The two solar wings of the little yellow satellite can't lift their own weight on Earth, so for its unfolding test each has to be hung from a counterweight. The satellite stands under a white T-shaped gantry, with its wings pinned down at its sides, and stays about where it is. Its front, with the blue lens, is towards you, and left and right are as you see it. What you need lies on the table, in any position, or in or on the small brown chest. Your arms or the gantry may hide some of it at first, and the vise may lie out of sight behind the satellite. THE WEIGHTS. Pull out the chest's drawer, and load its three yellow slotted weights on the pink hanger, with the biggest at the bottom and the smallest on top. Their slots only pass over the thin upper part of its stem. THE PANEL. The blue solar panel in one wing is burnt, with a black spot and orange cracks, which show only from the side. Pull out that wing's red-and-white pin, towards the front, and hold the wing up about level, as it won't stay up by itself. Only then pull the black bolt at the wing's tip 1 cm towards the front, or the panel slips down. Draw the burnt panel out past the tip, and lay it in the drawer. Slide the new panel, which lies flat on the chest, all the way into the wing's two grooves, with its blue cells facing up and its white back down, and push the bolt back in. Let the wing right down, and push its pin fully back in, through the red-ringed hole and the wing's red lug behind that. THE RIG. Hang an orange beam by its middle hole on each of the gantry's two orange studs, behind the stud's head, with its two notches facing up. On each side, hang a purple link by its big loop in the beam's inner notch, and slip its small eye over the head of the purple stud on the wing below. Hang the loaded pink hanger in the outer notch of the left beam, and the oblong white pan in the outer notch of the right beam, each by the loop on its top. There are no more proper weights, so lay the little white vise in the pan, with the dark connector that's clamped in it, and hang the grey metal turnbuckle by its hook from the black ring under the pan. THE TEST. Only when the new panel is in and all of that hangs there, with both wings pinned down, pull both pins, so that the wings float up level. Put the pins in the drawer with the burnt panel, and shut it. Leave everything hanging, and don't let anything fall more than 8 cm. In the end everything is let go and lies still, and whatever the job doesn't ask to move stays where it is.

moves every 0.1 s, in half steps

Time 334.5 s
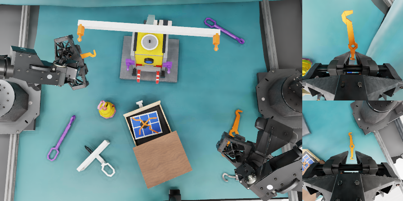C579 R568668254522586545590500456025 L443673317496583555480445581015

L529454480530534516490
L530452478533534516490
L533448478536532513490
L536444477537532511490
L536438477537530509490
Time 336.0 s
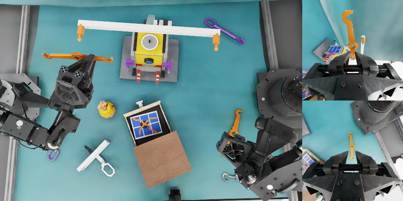C579 R568668254522586545590500456025 L464631300532513594510401511015

L519426502530504488490
L513452510519502492490
L506472515511500496490
L504484521
L501488521
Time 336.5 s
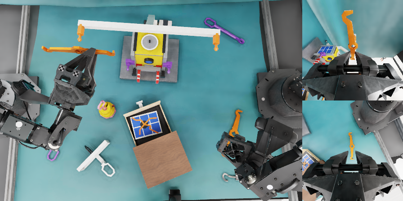C579 R568668254522586545590500456025 L466624301533503594505400501015

L500490516
L500490510
L497488508
L497490508
L497490508
L497490508
L497488508
L497490508
L497490508
L497488508
L497490508
L498488506
L497490508
L495490509
L497490508
L497490508
L497490508
L497490508
L497488508
L495490506
L497490508
L497490508
L497490508
L497490508
L497490508
L497490508503500500490
L497492508
L497488510502502501490
L494486513
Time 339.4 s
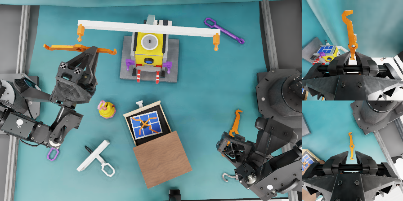C579 R568668254522586545590500456025 L466625302534503594505400502015

L493484515
L493486512
L495488509
L495490509
L494488508
L494490508
L494488508
L494488508
L497490508
L495490506
L495488509
L494488508
L495490506
L495488506
L494488508
L495490506
L495490506
L494488508
L495488506
L495490506
L494488508
L495488506
L495490506
L495488506
L494488508
L494486511
L492482514
L493482512
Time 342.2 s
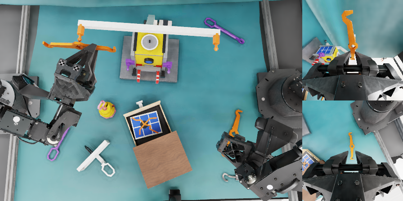C579 R568668254522586545590500456025 L466623303534504594505400502015

L493486512
L495488509
L494490508506500502490
L494490508
L494488508
L495490506
L494490508
L494490508
L494488508
L495488506
L495490506
L494488508
L494488508
L495490506
L495490506
L494488508
L495490506
L495490506
L495488506
L495488506
L494488508
L494488508
L494488508
L494488508
